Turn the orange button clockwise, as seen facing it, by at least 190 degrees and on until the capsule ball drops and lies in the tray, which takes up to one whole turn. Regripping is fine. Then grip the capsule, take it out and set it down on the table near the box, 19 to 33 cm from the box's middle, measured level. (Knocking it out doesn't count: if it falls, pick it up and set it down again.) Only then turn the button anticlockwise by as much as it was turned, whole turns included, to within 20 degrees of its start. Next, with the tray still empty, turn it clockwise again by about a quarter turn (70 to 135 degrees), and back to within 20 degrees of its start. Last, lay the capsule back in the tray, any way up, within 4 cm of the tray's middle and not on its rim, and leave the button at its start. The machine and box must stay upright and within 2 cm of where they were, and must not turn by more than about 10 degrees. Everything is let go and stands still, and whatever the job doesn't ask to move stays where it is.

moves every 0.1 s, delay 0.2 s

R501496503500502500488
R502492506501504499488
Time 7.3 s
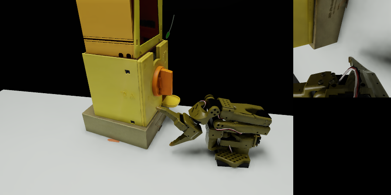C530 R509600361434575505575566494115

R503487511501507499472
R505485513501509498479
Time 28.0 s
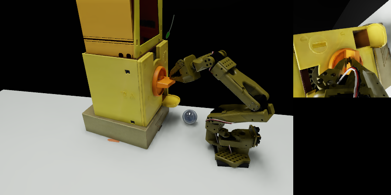C530 R512561391436549559535587465000

R493503481500488500500
R495509488500492500500
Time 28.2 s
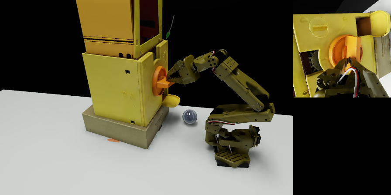C530 R510560386429548552538588470000

R496512491500494500500
R495515491499494499500
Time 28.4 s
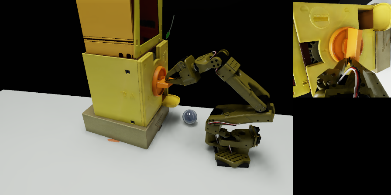C530 R510560384427546550537589472000

R497517492499495500500
R498518494500496501500
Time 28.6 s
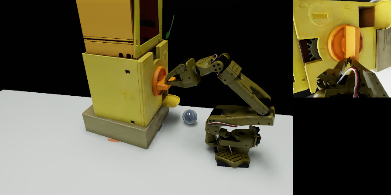C530 R509561383424544548536590475000

R499517498501498502500
R500516500501500503500
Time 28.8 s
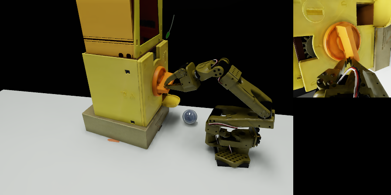C530 R509564382422542547535591476000

R502516502501502503500
R503515505502503504500
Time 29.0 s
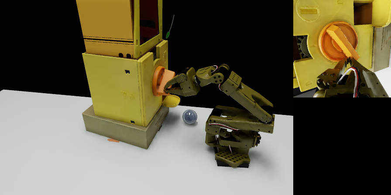C530 R509566382421539547533592478000

R504512508502505503500
R505511510501507502500
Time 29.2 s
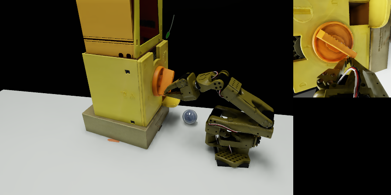C530 R509569382420537548530593479000

R504508509500506501500
R504506508500505500500
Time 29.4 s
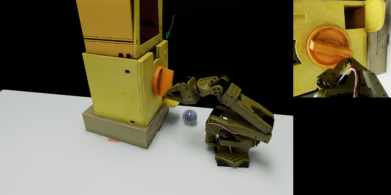C530 R510572384422535552528594479000

R502503504500503500500
hold
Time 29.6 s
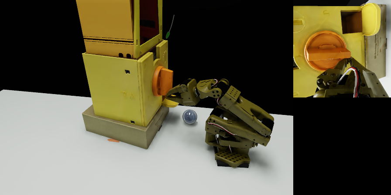C530 R511574386424535555527594478000

hold
hold
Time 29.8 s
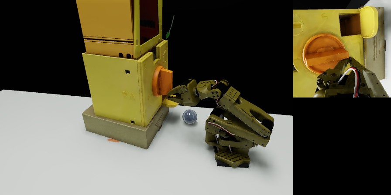C530 R511574386425535556527594477000

R501501495499497496500
R502503490499494491500
R507511488503489476514
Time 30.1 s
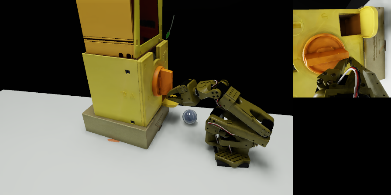C530 R511575386425536556528593477000

R512516488508483465507
R519521496506485458516
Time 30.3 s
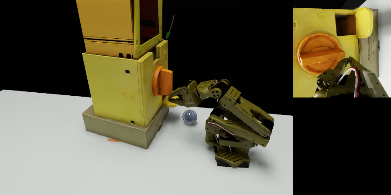C530 R513577385428544554539590479001

R525523504503488456510
R531524511499491458527
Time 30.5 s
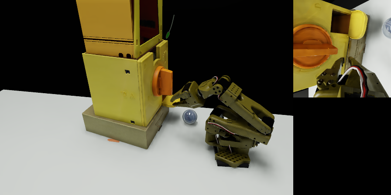C530 R515581383437560549565576491009

R533523513495492462521
R531520514491494470532
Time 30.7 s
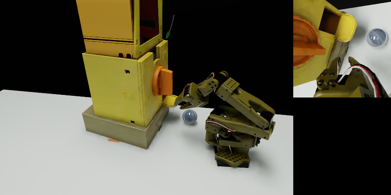C530 R523588385460580545589545501023

R530517515489496477522
R523513514491498485524
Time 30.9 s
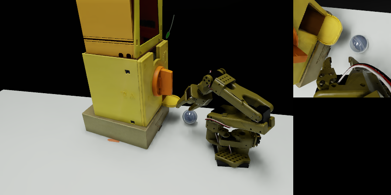C530 R530592388478590539597522504042

R517508513494499491513
R508503508497499496508
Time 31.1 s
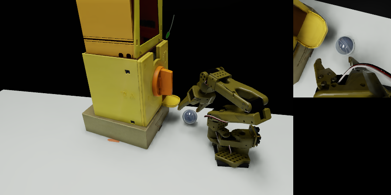C530 R534595390487593533599512505056

R502500504
R499499502
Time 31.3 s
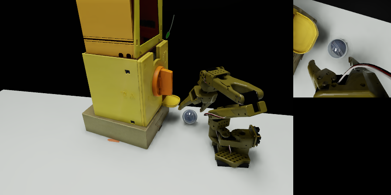C530 R537597392492595530600507505065

R499498501
R499498501
